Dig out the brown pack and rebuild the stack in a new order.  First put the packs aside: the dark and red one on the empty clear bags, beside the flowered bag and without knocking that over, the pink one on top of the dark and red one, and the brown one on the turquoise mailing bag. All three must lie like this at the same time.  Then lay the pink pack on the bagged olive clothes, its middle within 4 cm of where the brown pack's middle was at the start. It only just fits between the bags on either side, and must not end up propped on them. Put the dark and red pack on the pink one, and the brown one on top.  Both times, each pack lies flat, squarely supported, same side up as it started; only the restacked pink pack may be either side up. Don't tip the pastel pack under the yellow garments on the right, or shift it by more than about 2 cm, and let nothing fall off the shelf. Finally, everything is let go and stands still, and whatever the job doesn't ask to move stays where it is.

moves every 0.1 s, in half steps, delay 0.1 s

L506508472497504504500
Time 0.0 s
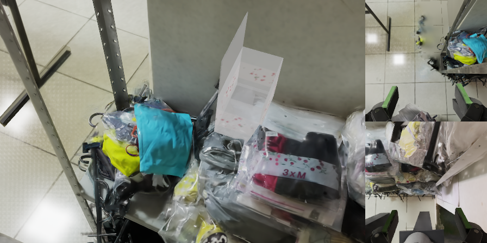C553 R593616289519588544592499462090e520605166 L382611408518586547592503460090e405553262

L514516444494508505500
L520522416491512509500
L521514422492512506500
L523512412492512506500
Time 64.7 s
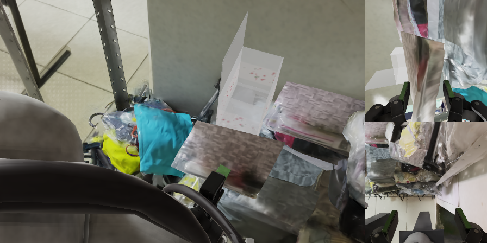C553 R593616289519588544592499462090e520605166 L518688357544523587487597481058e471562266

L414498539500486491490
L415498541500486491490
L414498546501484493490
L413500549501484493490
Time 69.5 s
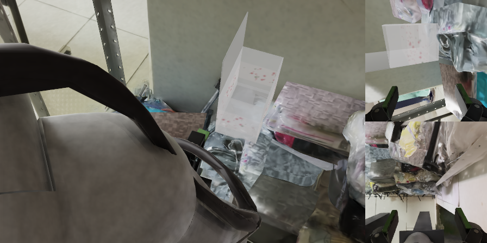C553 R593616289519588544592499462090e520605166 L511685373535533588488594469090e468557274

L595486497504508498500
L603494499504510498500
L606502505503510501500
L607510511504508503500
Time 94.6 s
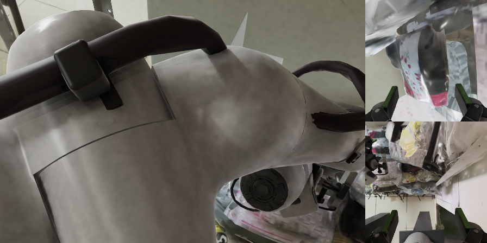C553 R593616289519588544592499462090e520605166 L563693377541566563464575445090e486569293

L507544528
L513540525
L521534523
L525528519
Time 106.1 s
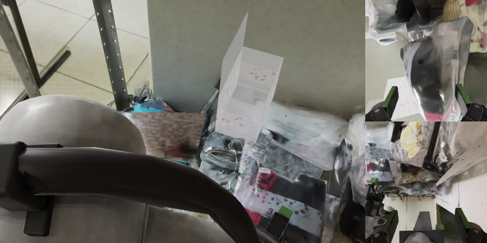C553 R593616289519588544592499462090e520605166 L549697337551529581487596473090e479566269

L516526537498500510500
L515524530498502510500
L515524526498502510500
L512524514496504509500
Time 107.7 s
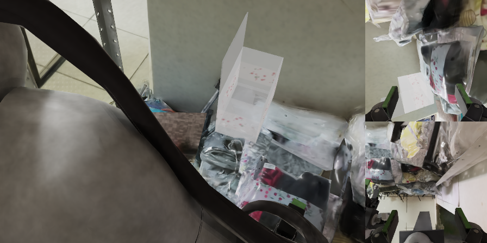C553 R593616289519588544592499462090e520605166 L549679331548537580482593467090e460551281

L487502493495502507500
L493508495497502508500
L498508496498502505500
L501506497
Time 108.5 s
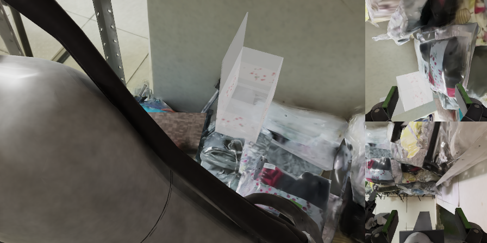C553 R593616289519588544592499462090e520605166 L546677329547542578479591464090e454549286

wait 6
L481502521498498501500
L458506541498494501500
L438508559498490501500
L442506550498494501500
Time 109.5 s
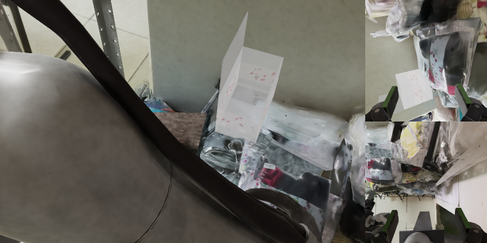C553 R593616289519588544592499462090e520605166 L543678332545542579479591464090e454549286

L439502547497494499500
L434500547496494497500
L426502553496494496500
L440498541496494496500
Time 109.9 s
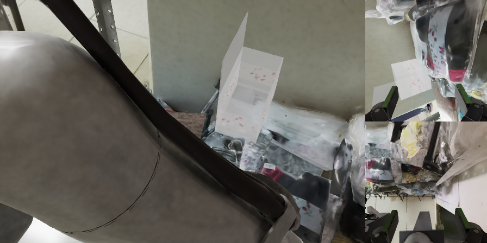C553 R593616289519588544592499462090e520605166 L535680341539544581478590462090e452548290

L438498545495494494500
L438498545496494493500
L429500554496492493500
L440500541496494493500
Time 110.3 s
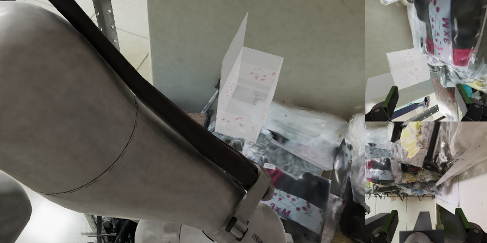C553 R593616289519588544592499462090e520605166 L526681349535545582479589460090e448547294

L441502543496494493500
L441502548496494493500
L436506555496492493500
L447504542496494493500
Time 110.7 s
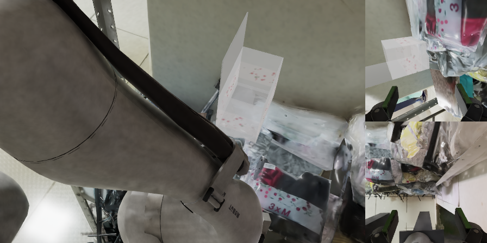C553 R593616289519588544592499462090e520605166 L517682358531546583480589458090e445546298

L450510543495492491500
L452514547494492492500
L447520558494492492500
L458516546495494494500
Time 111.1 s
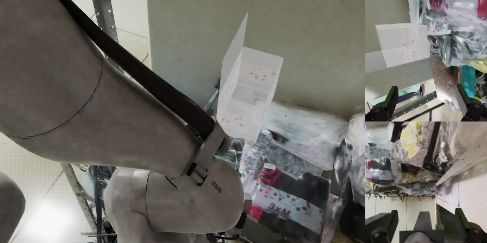C553 R593616289519588544592499462090e520605166 L510683365527547584483588457090e443546301

L458522550496494496500
L463528555496492496500
L460534567496492496500
L473530557497494495500
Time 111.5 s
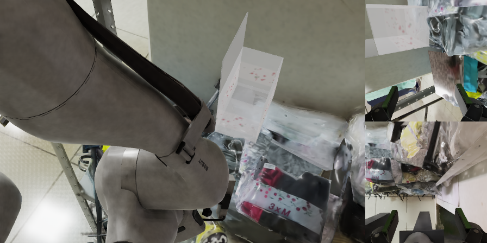C553 R593616289519588544592499462090e520605166 L502686374523549584486587453090e444547303

L473532561498494496500
L473536565496492497500
L469542576496492497500
L474534565496494497500
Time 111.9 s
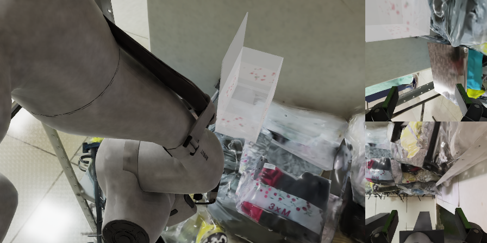C553 R593616289519588544592499462090e520605166 L496690383519550584488586451090e452549302

L476538568496494497500
L480540571496494497500
L481542577496494497500
L489546584495496498500
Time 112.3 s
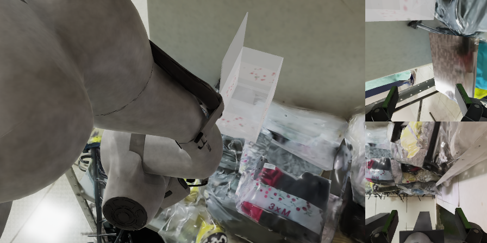C553 R593616289519588544592499462090e520605166 L491693393515551585490586450090e462553302

L497550587495498498500
L504548574495498498500
L511548571495500498500
L516548563494502496500
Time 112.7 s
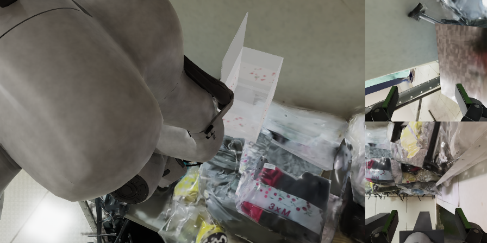C553 R593616289519588544592499462090e520605166 L489697406512552585491586449090e472559306

L518544558494502496500
L515540548494502496500
L515536533494502496500e521530537
L514530522494502496500e512522532
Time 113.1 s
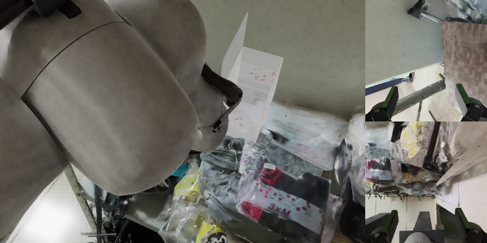C553 R593616289519588544592499462090e520605166 L489700415512552585491585449090e479565310

L511534508494502496500
L509534500494502496500
L511532495494504496500
L509534491496504496500
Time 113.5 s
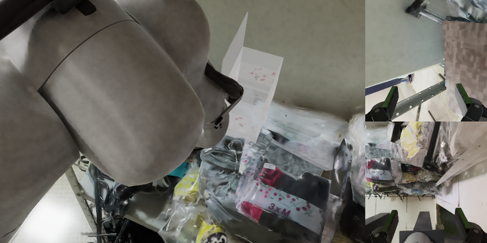C553 R593616289519588544592499462090e520605166 L490703418511553584491585448090e480567313

L509534491496502496500
L507534492497502495500e505514520
L508534494497502495500e505514522
L507530496499502494500
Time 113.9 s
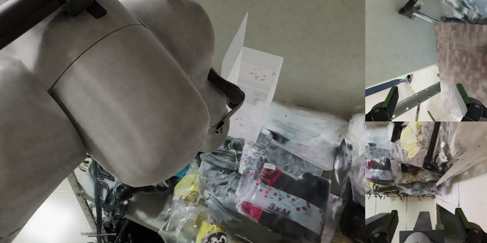C553 R593616289519588544592499462090e520605166 L490706416511554583490584447090e481569314

L506522499499502494500
L506516499499502494500
L511512499501502493500
L510512497502504495500
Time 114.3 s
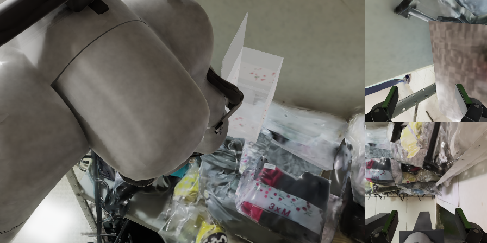C553 R593616289519588544592499462090e520605166 L489708416511555583490584446090e481570316

L510512497502504495500
L510512497502504495500
L507510496
L504508496
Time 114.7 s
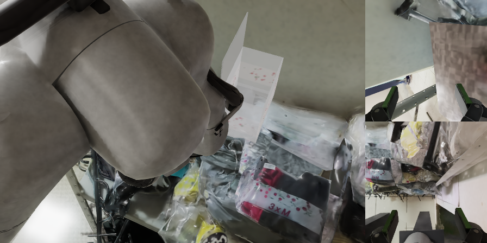C553 R593616289519588544592499462090e520605166 L490708417512554583491584447090e481570317

L503506496
L502504495
L500504496
L500504496
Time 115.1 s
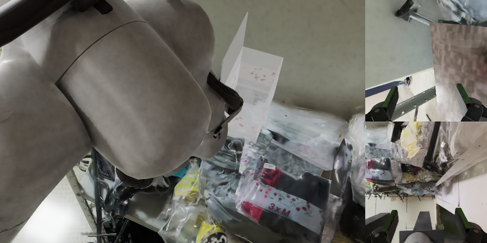C553 R593616289519588544592499462090e520605166 L491709417514553583492584447090e482570317

L500504496
L500504496
L500504496
L500504496
L498502496
L498502496
L498502496
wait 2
L496504493
L493506490
L486506482
L480504474
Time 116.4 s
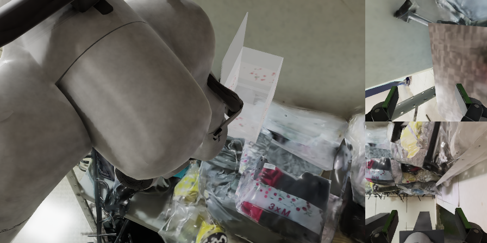C553 R593616289519588544592499462090e520605166 L491710416514554583492584447090e482570317

L475504468
L472502463
L475498463e479480495
L477496469e479478497
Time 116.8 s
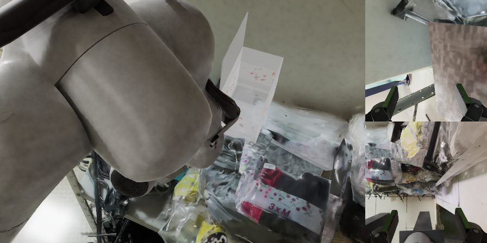C553 R593616289519588544592499462090e520605166 L489711413514553584492585447090e482570316

L482490478
L484484486
L487470491
L487458493
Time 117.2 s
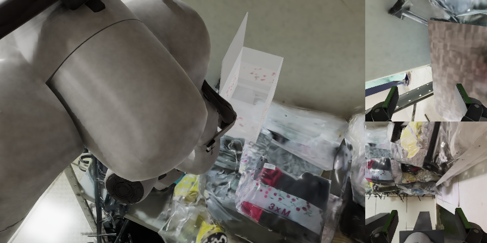C553 R593616289519588544592499462090e520605166 L487711410514554583492584447090e480569316

L487448484
L489442474504500503500
L491444451510502502500
L493448429516502501500
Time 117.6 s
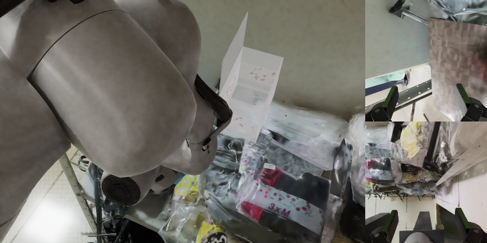C553 R593616289519588544592499462090e520605166 L486709406515554583493584446090e478566314

L495454437518502500500
L493458429519502502500
L493460425521500501500
L493462438520498499500
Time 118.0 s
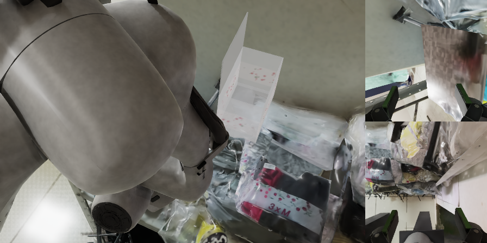C553 R593616289519588544592499462090e520605166 L486707396518550585492587451090e476563309

L495476442521498501500
L495488446522498500500
L494516465524498499500
L494544483526498498500
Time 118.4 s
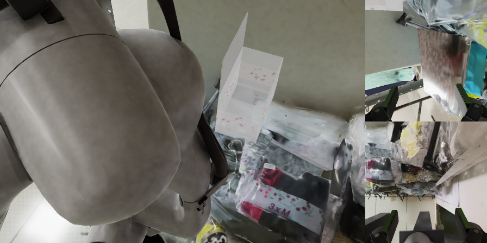C553 R593616289519588544592499462090e520605166 L486707385519543588493590457090e479564304

L492562502524496499500
L493568513522496500500
L497562520522496500500
L501538524518496500500
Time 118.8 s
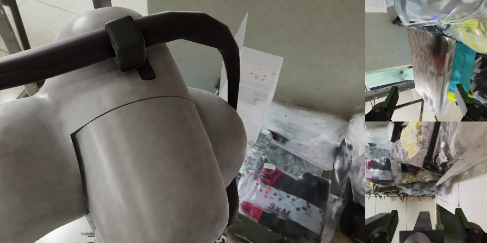C553 R593616289519588544592499462090e520605166 L485716381520537591494593464090e491575301

L504526525517496498500
L506514524517494498500
L506508521517494498500
L505504520515496499500
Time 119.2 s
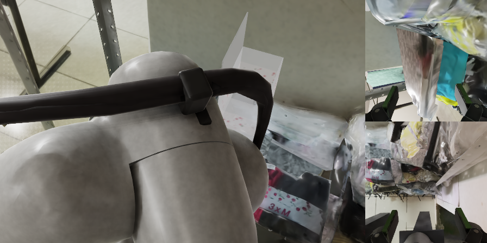C553 R593616289519588544592499462090e520605166 L484723381520533592494594467090e499586300

L505502520515496499500
L502500521515496499500
L504500521515494499500
L504498521513494500500
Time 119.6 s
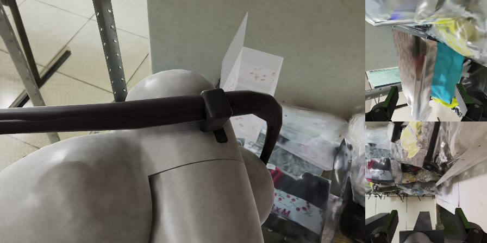C553 R593616289519588544592499462090e520605166 L484727381521531593494595469090e501592300

L505492522513494500500
L505486522513496500500
L503480523513496498500
L502476521511496499500
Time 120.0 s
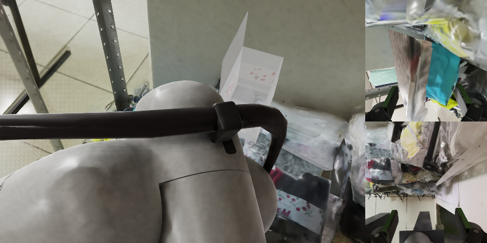C553 R593616289519588544592499462090e520605166 L484729381521530593495595470090e503595299

L504476521511494499500
L504474521511494499500
L505478518509496500500
L505484513506498504500
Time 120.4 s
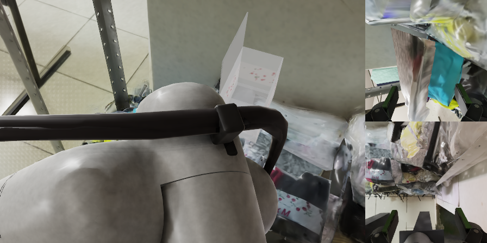C553 R593616289519588544592499462090e520605166 L485728382520528594497596473090e503596299

L503488510
L501492506
L501494502
hold
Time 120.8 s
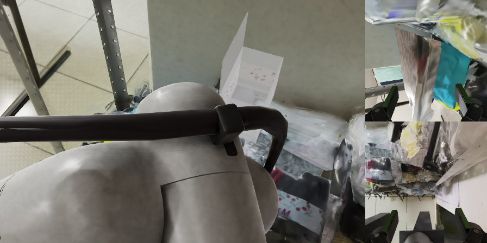C553 R593616289519588544592499462090e520605166 L485726384519525595496597475090e503596299

hold
hold
hold
hold
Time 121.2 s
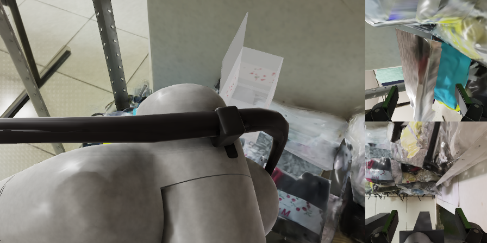C553 R593616289519588544592499462090e520605166 L485726384519525595495597476090e503596299

hold
hold
hold
hold
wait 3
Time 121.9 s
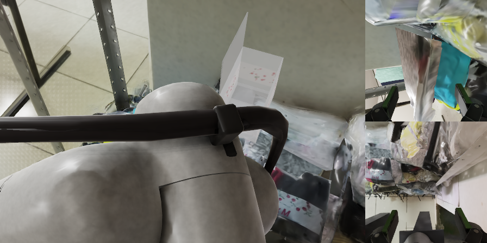C553 R593616289519588544592499462090e520605166 L485726383519526595495597475090e503595299

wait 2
L500504509484502504500
L500504518470506506500
L503502528455508509500
L501496533451508509500
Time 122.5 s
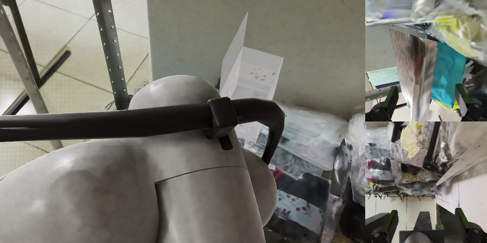C553 R593616289519588544592499462090e520605166 L485728384519534592492594467090e501592301

L499492534446506509500
L499492534446506509500
L503496528461506506500
L507502523477504503500
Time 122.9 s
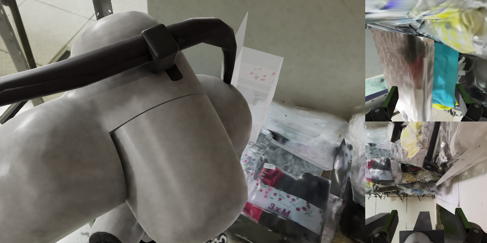C553 R593616289519588544592499462090e520605166 L484728388519558579486581444090e493580309

L510520520489504501500
L513540513494506501500
L512542510496506502500
L511540508496504502500
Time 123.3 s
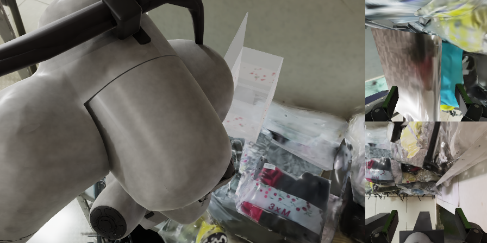C553 R593616289519588544592499462090e520605166 L485727391519563576485578439090e488576313

L508536512504504498500
L508532516513502495500e529546512
L507528519521502492500
L506528521527500491500
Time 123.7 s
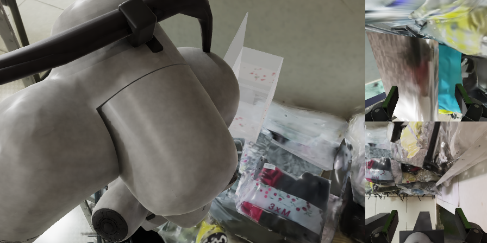C553 R593616289519588544592499462090e520605166 L486729392520561577484579441090e490579314

L504526521529500490500
L502526521531500491500
L505524520531502491500
L507522519531502491500
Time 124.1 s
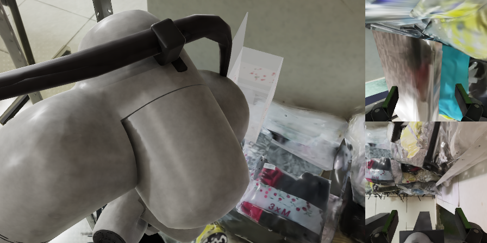C553 R593616289519588544592499462090e520605166 L486730394521549584487587452090e495585313

L509522518527504491500
L510522515524504490500
L508520512516504492500
L508520507512502492500
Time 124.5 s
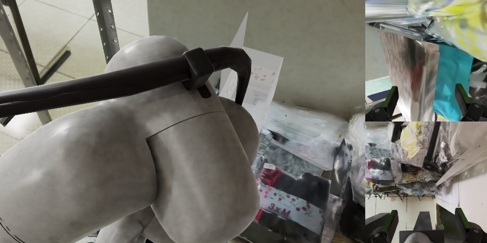C553 R593616289519588544592499462090e520605166 L486730396522538590488592463090e499592312

L506508504509502491500
L504496498511502490500
L500484496514502488500
L495474489517502489500
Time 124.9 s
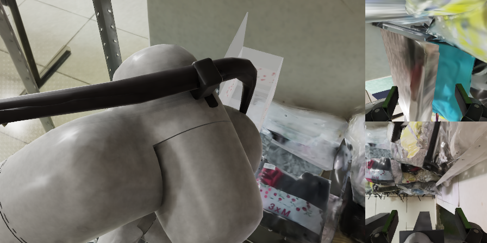C553 R593616289519588544592499462090e520605166 L486730397522535591489594467090e500594311

L496480488514504488500
L499490489509504491500
L502498490507504492500
L502502495504502491500
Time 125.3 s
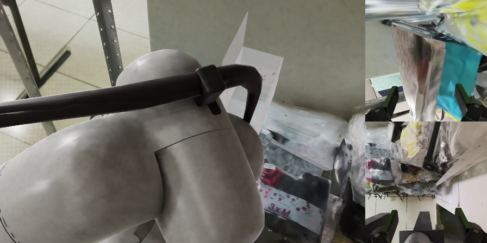C553 R593616289519588544592499462090e520605166 L485726396523530593490595472090e500594309

L502502495504502491500
L502504495503504492500
L502506495504504494500
L500508496
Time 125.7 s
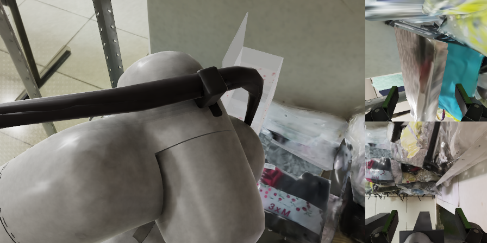C553 R593616289519588544592499462090e520605166 L486726396524528593492596473090e501594309

L499508498
L500504500
L504502503
L504498504
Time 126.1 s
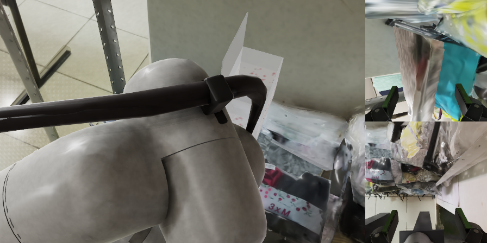C553 R593616289519588544592499462090e520605166 L485727395526527593493596474090e502597309

L504498504
L502498504
hold
hold
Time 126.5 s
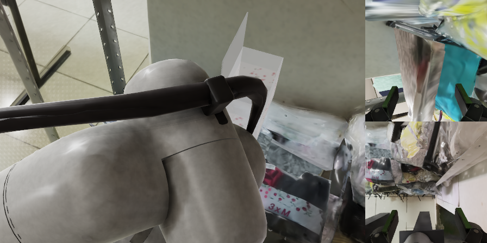C553 R593616289519588544592499462090e520605166 L486727395526527593494596474090e502596309

hold
L492500502485496505500
L483500502471494508500
L480500501459494512500
L483492502453494513500
L486486503448496513500
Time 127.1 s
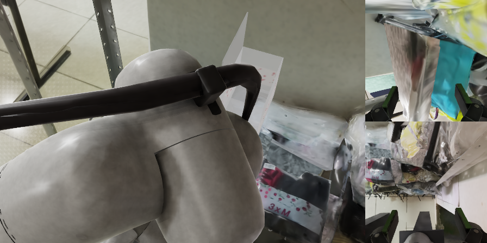C553 R593616289519588544592499462090e520605166 L484729396523538590491593463090e499592310

L488484504446498514500
L491482505456500511500
L495482507467500510500
L497494508478502509500
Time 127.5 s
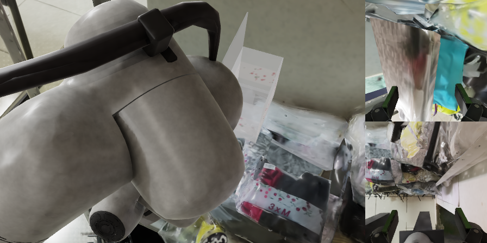C553 R593616289519588544592499462090e520605166 L483728397518558579489581443090e492581315

L500506504486504507500
L501512502489506505500
L499516503492506506500
L497522504492506506500
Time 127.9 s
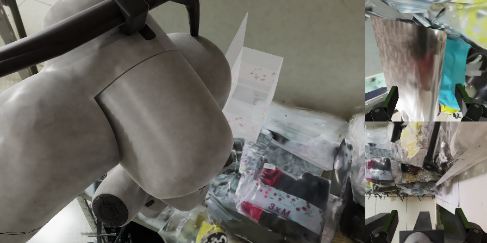C553 R593616289519588544592499462090e520605166 L483728398517562577489578439090e488578317

L499526507494504505500e489508537
L499528507494504505500e488508538
L496522506494504505500
L496514506496504504500
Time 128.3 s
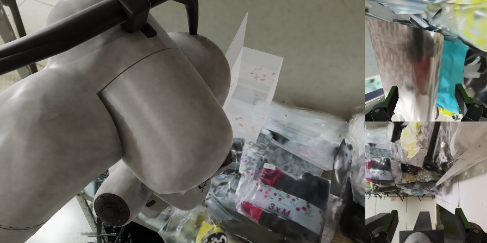C553 R593616289519588544592499462090e520605166 L483730399517563576488578438090e488579319

L496512502496504504500
L497510499496506504500
L497510499496506504500
L497508499496504504500
